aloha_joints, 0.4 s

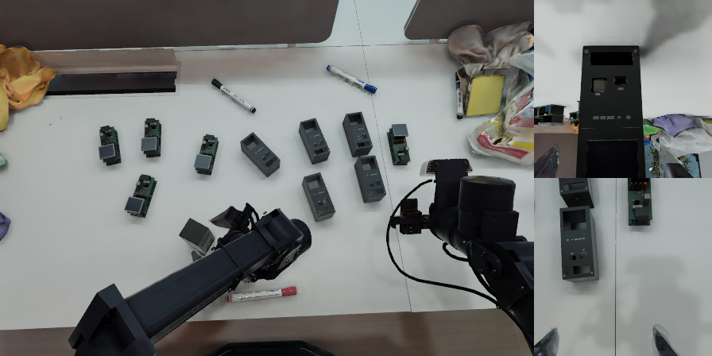R joints 1 74 56 -35 -1 0, 345 -299 141, 57 1 -82, 1 -100 0, 57. L joints -52 126 99 -87 -47 56, 310 112 79, 37 66 -65, -87 49 1, 63. Camera 158 -3 756, 38 -2 -93, -3 -100 1
[-0.908, 2.203, 1.733, -1.523, -0.812, 0.982, 0.72, 0.013, 1.285, 0.981, -0.616, -0.012, -0.004, 0.65]

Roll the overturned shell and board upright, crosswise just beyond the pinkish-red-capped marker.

[-0.905, 2.197, 1.730, -1.526, -0.827, 0.974, 0.73, 0.013, 1.285, 0.981, -0.616, -0.012, -0.004, 0.65]
